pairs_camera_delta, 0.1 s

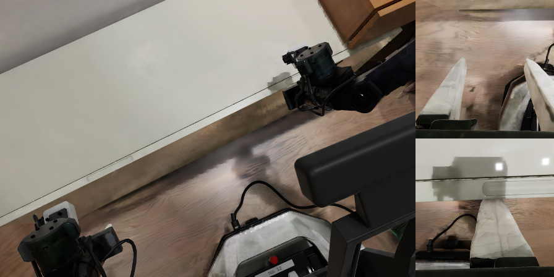R 207 -122 800, -19 -21 96, 90 -43 8, 0. L -220 191 636, -15 -12 98, 90 -43 9, 59. Camera 762, 0 -19 -98

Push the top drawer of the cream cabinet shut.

R: position x=-5 y=-11 z=-2 rotation rx=+1.1 ry=-1.0 rz=+0.7 | L: rotation rx=-0.1 ry=+0.0 rz=+0.0 grip=+1
